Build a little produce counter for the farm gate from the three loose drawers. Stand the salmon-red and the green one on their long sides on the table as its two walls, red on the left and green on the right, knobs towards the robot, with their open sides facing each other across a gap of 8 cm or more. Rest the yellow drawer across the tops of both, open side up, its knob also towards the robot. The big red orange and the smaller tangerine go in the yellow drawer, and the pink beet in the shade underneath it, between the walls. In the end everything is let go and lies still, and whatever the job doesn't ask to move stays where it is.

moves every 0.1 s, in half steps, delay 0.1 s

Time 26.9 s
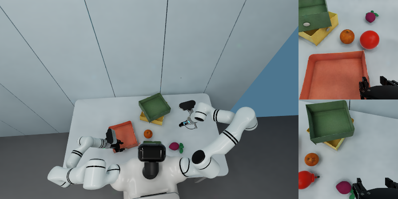C559 R559783370494597524597500525062e603675327 L450819344553583516528501404039e392739279

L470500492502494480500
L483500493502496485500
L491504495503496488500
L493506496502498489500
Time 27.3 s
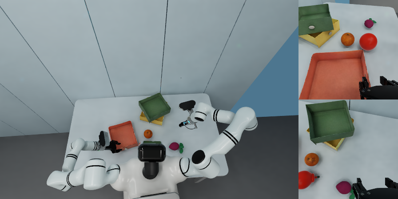C559 R559783370494597524597500525062e603675327 L446819343562576520529501404039e393740275

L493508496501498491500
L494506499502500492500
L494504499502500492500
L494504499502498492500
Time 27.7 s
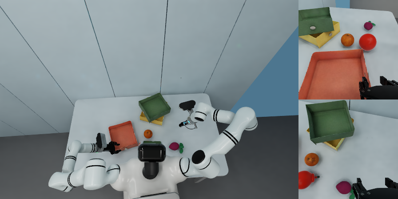C559 R559783370494597524597500525062e603675327 L444821342566572521530500405039e394741275

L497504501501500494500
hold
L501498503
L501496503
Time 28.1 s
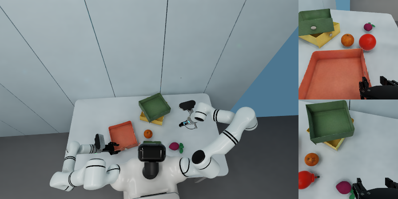C559 R559783370494597524597500525062e603675327 L443822341569570521530500405039e395742275

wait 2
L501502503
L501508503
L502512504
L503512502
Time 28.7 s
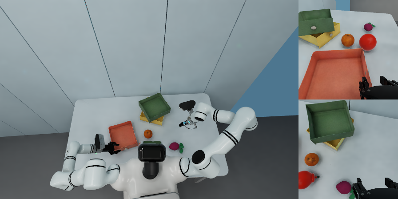C559 R559783370494597524597500525062e603675327 L443823342569569522530500405039e395743276

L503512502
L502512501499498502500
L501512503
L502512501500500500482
